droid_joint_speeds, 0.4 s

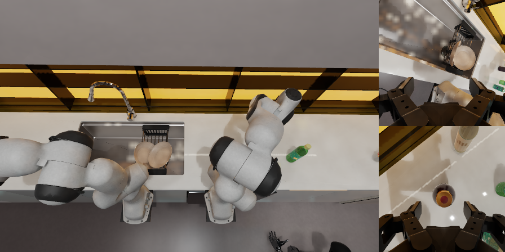R joints -50 -20 12 -144 6 136 -50, 375 -537 263, 16 -12 -98, -61 -79 0, 67. L joints 37 -4 47 -112 -17 77 13, 119 637 346, 27 -56 -78, 35 -70 62, 85. Camera -176 -41 1195, 49 -2 -87, 0 -100 2

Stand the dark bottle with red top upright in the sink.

[-0.02, 0.19, 0.03, -0.05, -0.04, 0.25, 0.04, 0.46, 0.00, 0.00, 0.00, 0.00, 0.00, 0.00, 0.00, 0.00]
